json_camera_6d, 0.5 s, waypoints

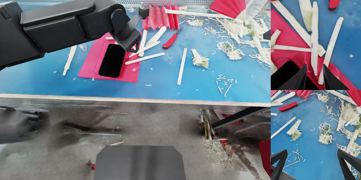R 392 -161 321, -26 -13 96, 91 -37 20, 99. L -8 -163 467, 33 22 92, 62 68 -39, 30. Base. Camera 373, 0 -50 -87
{"right": {"position": [0.392, -0.161, 0.321], "rotation": [-0.327, -0.921, -0.213, 0.907, -0.369, 0.202], "gripper": 0.099}, "left": {"position": [-0.008, -0.163, 0.467], "rotation": [0.710, -0.699, -0.086, 0.622, 0.680, -0.388], "gripper": 0.030}, "base": [0.000, 0.000, 0.000]}

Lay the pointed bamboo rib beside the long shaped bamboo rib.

{"right": {"position": [0.392, -0.161, 0.321], "rotation": [-0.326, -0.921, -0.214, 0.907, -0.368, 0.202], "gripper": 0.099}, "left": {"position": [-0.009, -0.157, 0.486], "rotation": [0.709, -0.699, -0.088, 0.625, 0.682, -0.381], "gripper": 0.031}, "base": [0.000, 0.000, 0.000]}
